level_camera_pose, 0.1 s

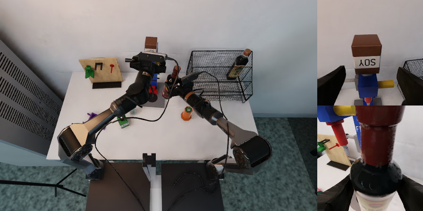R 82 703 495, -51 32 80, 86 9 51, 62. L -21 545 512, 15 23 96, 99 3 -16, 80. Camera 965, 2 89 46, 100 -2 0
R520676374449532580586509551062 L495636378515523596599503484080

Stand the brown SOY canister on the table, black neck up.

R529669379459532585591515538048 L494631379510518598599501490080
